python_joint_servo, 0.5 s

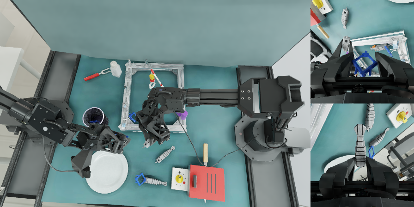R joints -5 25 -6 31 73 123, -69 4 125, -51 3 -86, -65 -66 37, 19. L joints -22 -11 33 29 45 74, -75 104 176, 14 -50 -85, 42 81 -41, 45. Camera -175 -21 802, 36 2 -93, 7 -100 1
right.servo_j([-0.090, 0.437, -0.104, 0.548, 1.274, 2.138])
right.gripper.move(0.019)
left.servo_j([-0.377, -0.196, 0.576, 0.505, 0.786, 1.293])
left.gripper.move(0.045)

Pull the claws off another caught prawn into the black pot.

right.servo_j([0.046, 0.443, 0.028, 0.405, 0.941, 1.987])
right.gripper.move(0.005)
left.servo_j([-0.250, -0.309, 0.640, 0.264, 1.000, 1.266])
left.gripper.move(0.034)
